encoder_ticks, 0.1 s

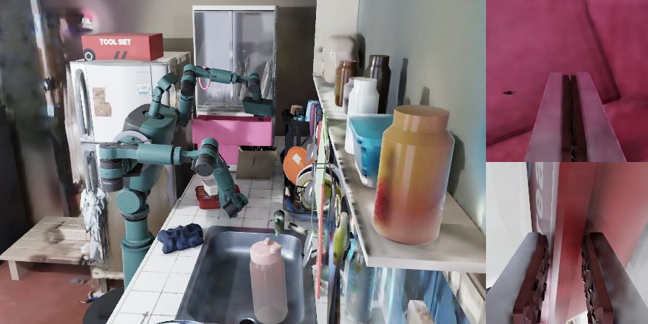R joints 14 92 110 71 45 60 -63, 297 17 159, -47 79 -39, 19 -33 -92, 13. L joints -88 132 -76 90 -19 69 -67, 457 420 403, 12 43 -89, 94 -33 -3, 0. Camera 593 -1711 972, -10 93 -34, 99 11 0
2209,3092,3302,2860,2561,2734,1336,13,1052,3546,1179,3067,1834,2839,1291,0

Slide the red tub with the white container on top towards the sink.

2226,3041,3281,2896,2540,2755,1304,0,976,3491,1080,3091,1810,2817,1408,0
